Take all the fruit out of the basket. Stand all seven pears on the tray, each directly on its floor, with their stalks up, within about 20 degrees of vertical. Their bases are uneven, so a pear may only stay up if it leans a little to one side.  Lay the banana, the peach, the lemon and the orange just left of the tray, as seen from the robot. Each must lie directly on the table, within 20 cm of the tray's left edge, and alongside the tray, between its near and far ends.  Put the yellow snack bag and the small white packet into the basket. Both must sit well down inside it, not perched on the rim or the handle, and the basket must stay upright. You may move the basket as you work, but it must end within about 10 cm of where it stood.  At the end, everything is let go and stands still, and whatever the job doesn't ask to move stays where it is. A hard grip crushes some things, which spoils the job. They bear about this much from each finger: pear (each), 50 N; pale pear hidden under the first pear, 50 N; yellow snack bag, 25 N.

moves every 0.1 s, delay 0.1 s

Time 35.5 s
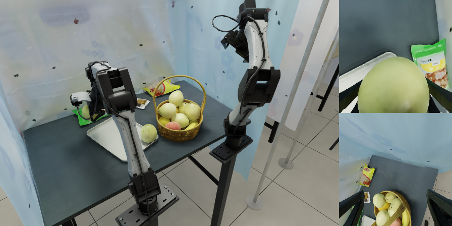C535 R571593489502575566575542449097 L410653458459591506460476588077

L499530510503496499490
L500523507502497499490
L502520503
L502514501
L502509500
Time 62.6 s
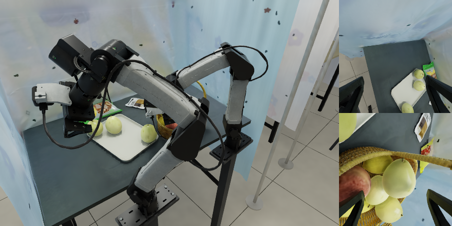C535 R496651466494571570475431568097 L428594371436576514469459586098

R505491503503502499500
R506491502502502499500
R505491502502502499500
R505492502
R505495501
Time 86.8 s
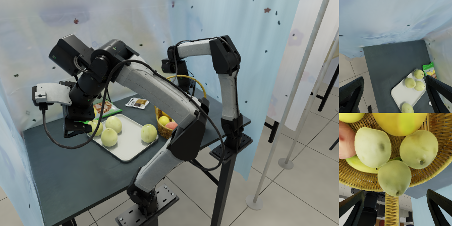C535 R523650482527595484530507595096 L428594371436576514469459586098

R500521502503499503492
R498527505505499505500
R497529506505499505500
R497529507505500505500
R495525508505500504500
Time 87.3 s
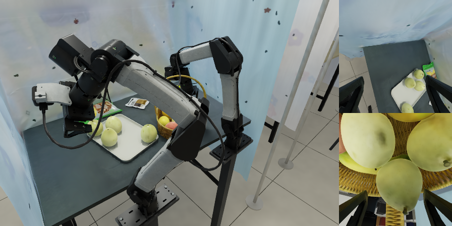C535 R528658478529594482530509595087 L428594371436576514469459586098

R495522508505500504500
R494518508505499504500
R494516507504499504500
R494513507504499504500
R495511505503500503500
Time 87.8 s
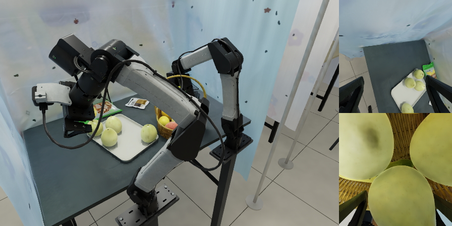C535 R530665477529594483530508595087 L428594371436576514469459586098

R496508505503500503500
R496506505
R496505505
R497505505
R497505505
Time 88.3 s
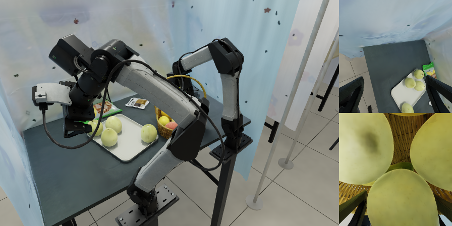C535 R529666477528595484529508595087 L428594371436576514469459586098

R497505505
R497504505
R497502504
R497502504
R498501503
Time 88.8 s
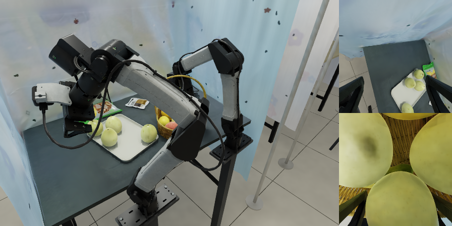C535 R529667478526595484529508595087 L428594371436576514469459586098

R499501502
hold
R500501501500500499493
R500500500499500499493
R500500500499500499486
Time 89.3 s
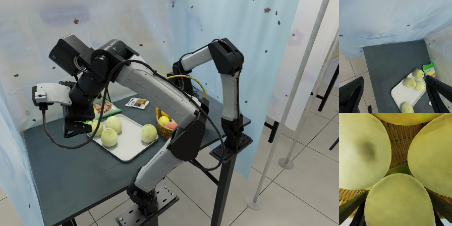C535 R528667478525596485529507595082 L428594371436576514469459586098

R500500500499500499486
R500500499499500499486
R500500498499500499493
R500500498499500499493
R502496497498500498493
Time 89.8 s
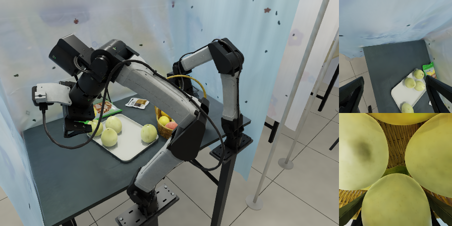C535 R529667479526596486529506595075 L428594371436576514469459586098

R505492495497500497490
R504488496497500497490
R504485497497500497490
R504480498497500497490
R504478499497500497490
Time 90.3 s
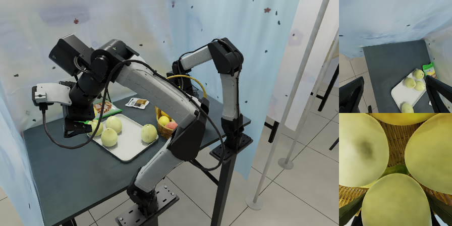C535 R528666479527595485529507595075 L428594371436576514469459586098

R505477499497500497490
R505476499498500497490
R505477499498500497490
R505476500498500498490
R503479501
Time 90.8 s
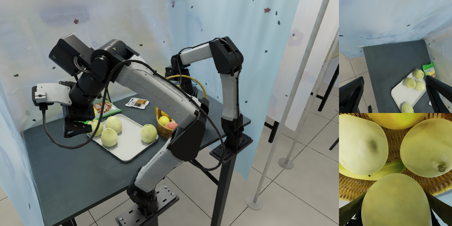C535 R527659481526595485530506595075 L428594371436576514469459586098

R502481503499500499490
R503486501
R505490499
R506493497
R506493497
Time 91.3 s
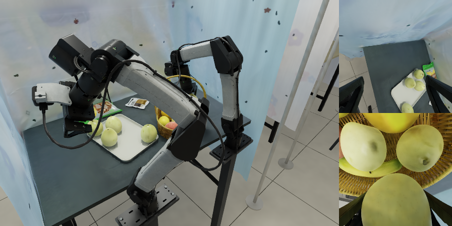C535 R526655483526596486530506595075 L428594371436576514469459586098

R505493497
R504494498
R503496499
R502498499
hold
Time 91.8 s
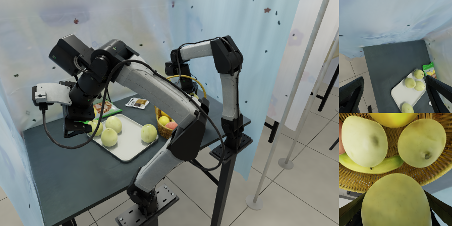C535 R527654482527595484530507595075 L428594371436576514469459586098

hold
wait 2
R498494504
R497490508500501501490
R486485514501502503490
R477486516500504504490
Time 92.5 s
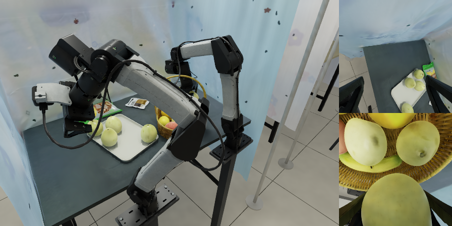C535 R526651484526596485530507595075 L428594371436576514469459586098

R460485520502505508490
R448483523503508512490
R437481524505510517490
R431480522505511519490
R426481517504511520490
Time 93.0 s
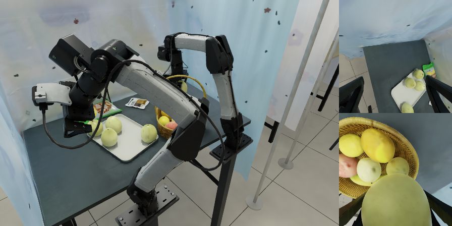C535 R510643497511599493535503594075 L428594371436576514469459586098

R422481516505511521490
R420484507505511521490
R418487498506510521490
R421494478505508517490
R422499466504506515490
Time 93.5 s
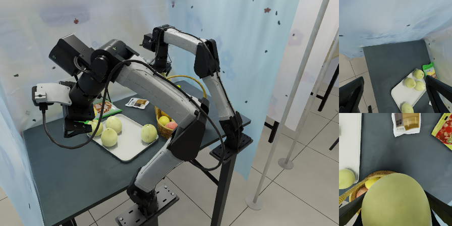C535 R484635500490599501543503590075 L428594371436576514469459586098

R425506456503504512490
R428510453503504511490
R436516450503504509490
R442519448503504508490
R450525446503504507490
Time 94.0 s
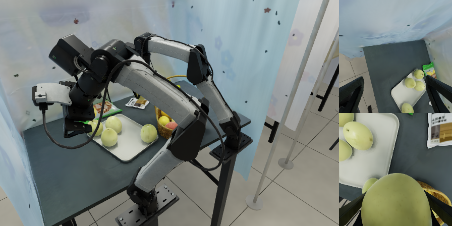C535 R464638477487599500540505591075 L428594371436576514469459586098

R456534443501503505490
R464543447501503503490
R468544451501502503490
R473543463501502503490
R477541472501502503490
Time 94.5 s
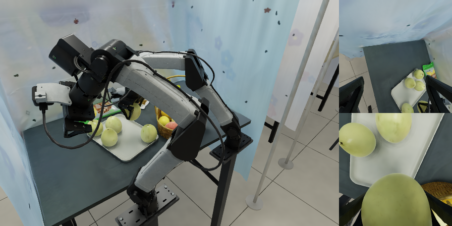C535 R457650453493600498537504593075 L428594371436576514469459586098

R479536482501503504490
R480532486502502505490
R482528492502502505490
R483526494502502505490
R483521496502502505490
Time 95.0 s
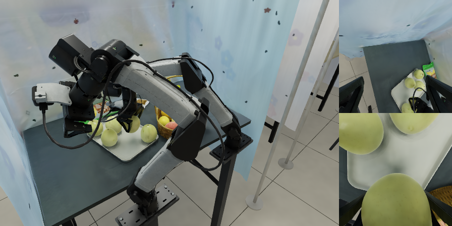C535 R457660446497600497537504593075 L428594371436576514469459586098

R484517497502502506490
R483513497502502506490
R484511497502501506490
R483509497502501506490
R483509497502501506490
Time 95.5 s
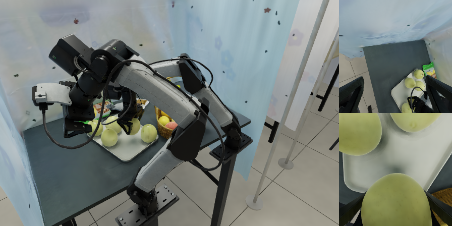C535 R457662446498600498538503593075 L428594371436576514469459586098

R485509497501501506490
R487508499501501505490
R490504501500501504490
R492500502500501503490
R495498501
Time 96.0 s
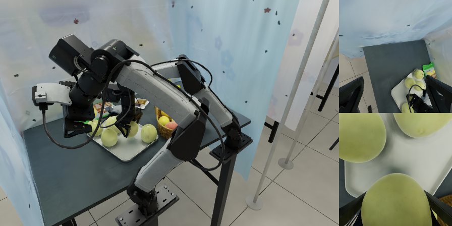C535 R454665445495600499539503592075 L428594371436576514469459586098

R497498501
R498498501
R499498501
R499498501
R499498501
R499498500
R499497500
R498497500
R498497500
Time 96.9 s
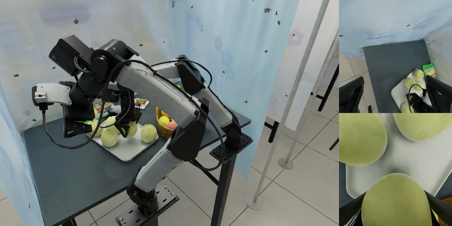C535 R453665445493600499539504592075 L428594371436576514469459586098

hold
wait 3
R497507500500499502490
R493514501500499505490
R496521500500500503490
R500527500
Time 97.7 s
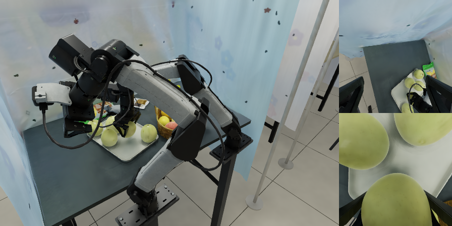C535 R452666445491600499539504592075 L428594371436576514469459586098

R502523499
R502521499500500500490
R503517499
R503515500500500499490
R504513500
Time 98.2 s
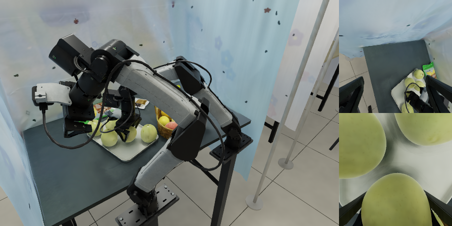C535 R452672445490600499539505592075 L428594371436576514469459586098

R505511500
R505510499
R505509499
R505509499
R505509500
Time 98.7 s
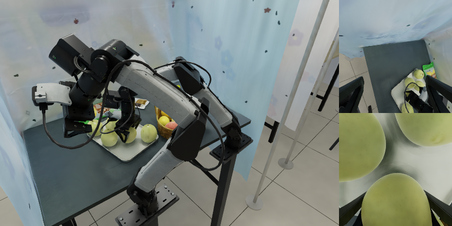C535 R452673445490600499539505592075 L428594371436576514469459586098

R505507500
R502504500
hold
hold
R500502500
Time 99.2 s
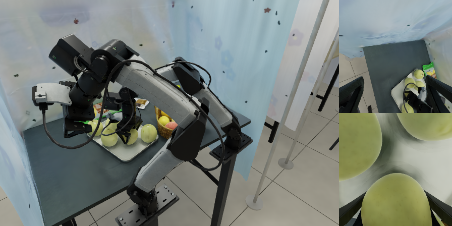C535 R453675445492600499539504592075 L428594371436576514469459586098

R500503500
R500505500
R500500500
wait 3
R500500500500500500523
R500500500500500500523
R501500500500500500516
R502500500
R503500500
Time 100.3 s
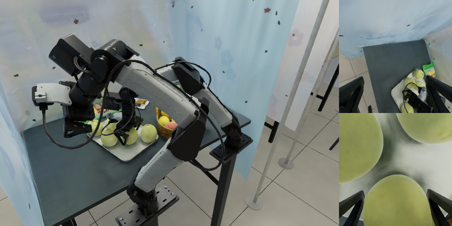C535 R452675445491600499539504592097 L428594371436576514469459586098

R502500500
R502500500
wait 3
R505493499500500498500
R509487499500500496500
R512476499500500495500
R513465500500500495500
R512449501500500496500
R514439501500499496500
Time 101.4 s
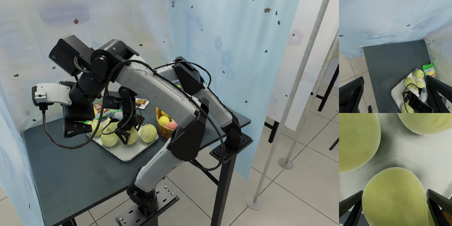C535 R455672445495600499539503592097 L428594371436576514469459586098

R510428511502496501500
R507421521504492506500
R508423540506488509500
R510427557507487511500
R516437567508486510500
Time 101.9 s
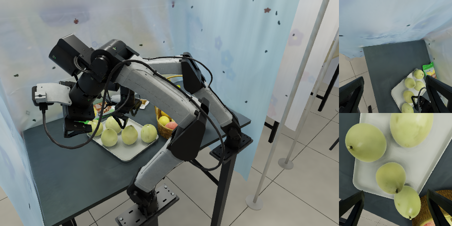C535 R453652451489599500533504594097 L428594371436576514469459586098

R520445569509484509500
R523452567509482508500
R522453564509480509500
R523455564509478509500
R523456563509477510500
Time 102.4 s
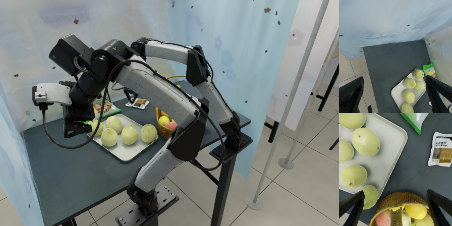C535 R459639482480598507521497598097 L428594371436576514469459586098

R531467558510474506500
R537481553510471502500
R548497540509468496500
R556505529508466492500
R561508521509465492500
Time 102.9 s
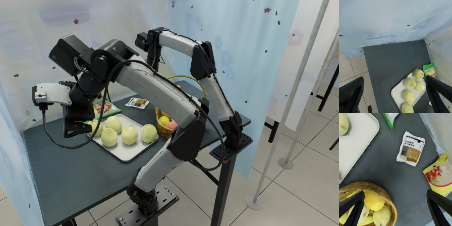C535 R475637506480597509495490599097 L428594371436576514469459586098

R558506520511464494500
R558508519513464494500
R558510520515464494500
R556513508513465493500
R554512498512466493500
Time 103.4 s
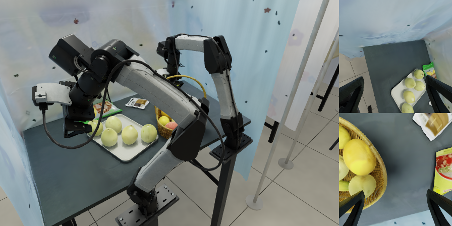C535 R503649510492600506457491590097 L428594371436576514469459586098

R539506483509469495500
R528500474507472498500
R514496475505477500500
R507497476504482501500
R501498483503486501500
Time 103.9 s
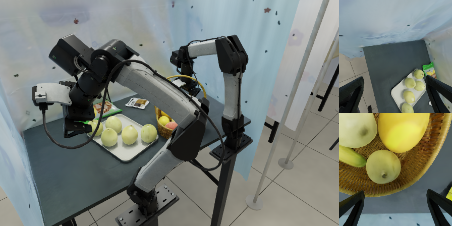C535 R519655500498600507431494572097 L428594371436576514469459586098

R498501484502488501500
R498499489502491501500
R499498491501493501500
R498495495502495502500
R498492497502496502500
